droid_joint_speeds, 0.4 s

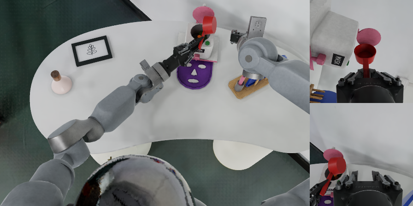R joints 26 35 -75 101 121 -16 51, 659 -291 241, 74 -9 -67, -11 -99 1, 35. L joints 28 -84 30 -40 -141 26 31, 680 -168 155, 63 -76 19, 14 35 93, 16. Camera 2 -20 1143, 39 2 -92, 4 -100 0

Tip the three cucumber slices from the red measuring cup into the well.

[0.00, 0.00, 0.00, 0.00, 0.00, 0.00, 0.00, 0.64, 0.03, -0.12, -0.04, 0.19, -0.05, 0.12, 0.17, 1.00]
